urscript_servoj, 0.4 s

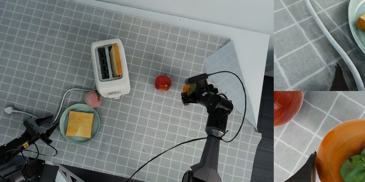R joints -9 120 -100 15 60 -45, 479 -317 82, 25 16 -96, 50 -87 -2, 84. L joints 40 90 -4 81 -51 -15, 222 259 24, 65 -45 -62, -56 -83 1, 39. Camera 348 -94 922, 10 2 -99, 21 -98 1
servoj([-0.1540, 2.1006, -1.7373, 0.2670, 1.0556, -0.7832]) # right
rq_move(41) # right
servoj([0.6903, 1.5653, -0.0674, 1.4160, -0.8958, -0.2541]) # left
rq_move(156) # left

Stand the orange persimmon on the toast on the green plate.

servoj([-0.1226, 2.0255, -1.6502, 0.2527, 1.0359, -0.7438]) # right
rq_move(58) # right
servoj([0.7242, 1.5555, -0.0810, 1.4689, -0.9013, -0.2831]) # left
rq_move(154) # left
